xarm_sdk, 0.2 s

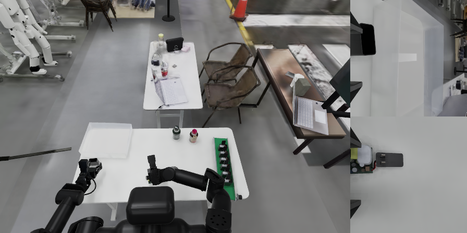R 413 32 53, 35 8 -93, 22 -98 0, 72. L 496 439 80, 85 -2 -52, -2 -100 0, 69. Camera -62 -56 1307, 62 -4 -78, -3 -100 3
right.set_servo_cartesian([412.7, 31.8, 52.8, -179.9, -20.9, 12.7])
right.set_gripper_position(575)
left.set_servo_cartesian([495.8, 439.1, 80.3, -179.8, -58.7, -1.4])
left.set_gripper_position(552)

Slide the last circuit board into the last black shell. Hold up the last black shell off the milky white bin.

right.set_servo_cartesian([420.0, 43.6, 53.2, -180.1, -21.0, 12.9])
right.set_gripper_position(581)
left.set_servo_cartesian([496.8, 443.7, 81.2, -179.8, -59.1, -0.8])
left.set_gripper_position(562)
